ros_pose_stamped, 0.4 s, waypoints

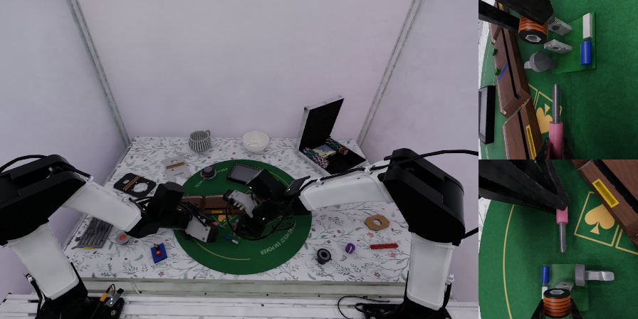R 219 9 44, 5 61 -79, 88 -41 -26, 19. L 257 104 25, 34 -72 -61, -64 30 -71, 10. Camera -167 -1 655, 76 2 -65, 2 -100 0
right_pose: {position: {x: 0.2193, y: 0.0089, z: 0.0445}, orientation: {x: -0.819, y: -0.475, z: -0.185, w: 0.264}}
right_gripper: {position: 0.0190}
left_pose: {position: {x: 0.2570, y: 0.1044, z: 0.0251}, orientation: {x: 0.393, y: -0.806, z: 0.443, w: 0.007}}
left_gripper: {position: 0.0102}

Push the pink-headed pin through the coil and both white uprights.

right_pose: {position: {x: 0.2203, y: 0.0105, z: 0.0462}, orientation: {x: -0.816, y: -0.476, z: -0.187, w: 0.270}}
right_gripper: {position: 0.0062}
left_pose: {position: {x: 0.2579, y: 0.1036, z: 0.0246}, orientation: {x: 0.394, y: -0.807, z: 0.441, w: 0.009}}
left_gripper: {position: 0.0020}
